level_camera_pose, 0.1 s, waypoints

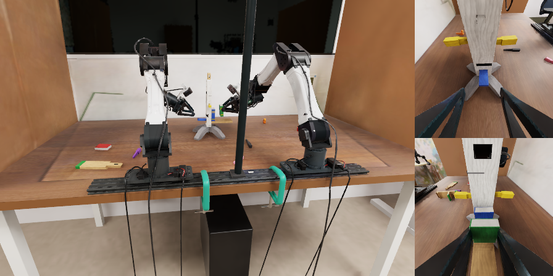R 77 245 1050, -95 29 -9, -10 -2 99, 39. L -75 260 1030, 85 52 11, 12 1 -99, 59. Camera 378, 0 36 93, 100 0 0
R519561513405529491490498599039 L481565508585552511512501401059

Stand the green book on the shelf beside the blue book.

R518561512404525487487499599028 L481565508585551511512501401059
